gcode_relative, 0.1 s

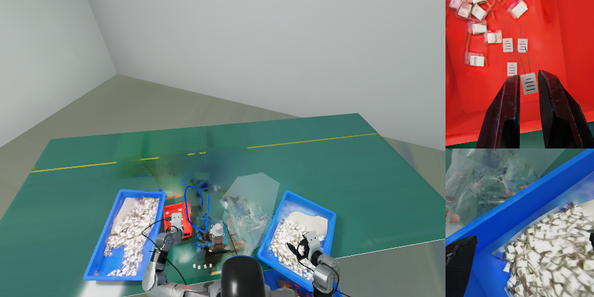R 229 -272 197, 72 37 -59, 40 -91 -9, 82. L 313 271 65, 50 4 -86, 12 -99 3, 10. Camera -49 69 1094, 67 -1 -74, 1 -100 2

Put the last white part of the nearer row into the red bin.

T2 G91 G1 X0.9 Y-0.1 Z-3.1 A0.1 B0.4 C0.2 S0.0
